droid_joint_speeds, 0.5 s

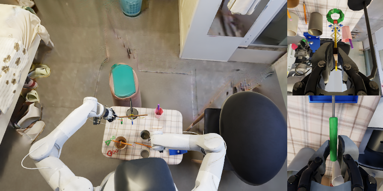R joints -12 -64 -31 -102 153 13 -72, 308 -126 105, 3 -22 -98, -98 -18 1, 13. L joints 33 -39 -19 -85 -149 50 40, 455 198 246, 8 -50 -87, 99 15 0, 8. Camera 77 6 1433, 42 2 -91, 7 -100 2

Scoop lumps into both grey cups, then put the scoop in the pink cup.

[0.07, -0.02, -0.05, -0.02, 0.06, -0.01, 0.04, 1.00, 0.00, 0.00, 0.00, 0.00, 0.00, 0.00, 0.00, 1.00]
